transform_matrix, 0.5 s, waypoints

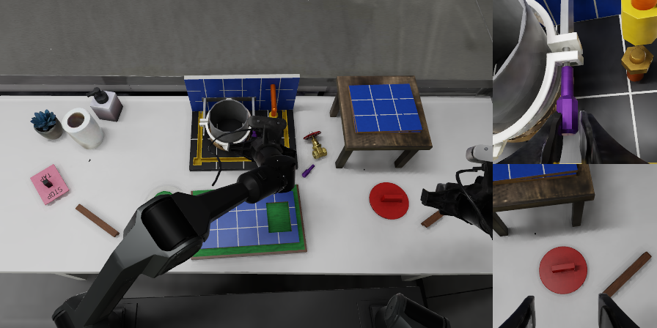R 203 -358 282, 59 -10 -80, -16 -99 0, 37. L 421 -26 75, 70 19 -69, 0 -97 -26, 12. Camera 3 5 849, 42 -1 -91, -2 -100 0
right matrix: 0.792 -0.164 0.588 0.203 -0.131 -0.986 -0.099 -0.358 0.596 0.001 -0.803 0.282; gripper: 0.037
left matrix: 0.717 0.003 0.697 0.421 -0.180 -0.965 0.189 -0.026 0.674 -0.261 -0.691 0.075; gripper: 0.012

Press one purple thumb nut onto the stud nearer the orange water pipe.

right matrix: 0.792 -0.164 0.588 0.204 -0.130 -0.986 -0.100 -0.359 0.597 0.002 -0.802 0.283
left matrix: 0.716 0.003 0.698 0.441 -0.179 -0.966 0.188 -0.022 0.674 -0.260 -0.691 0.084; gripper: 0.000
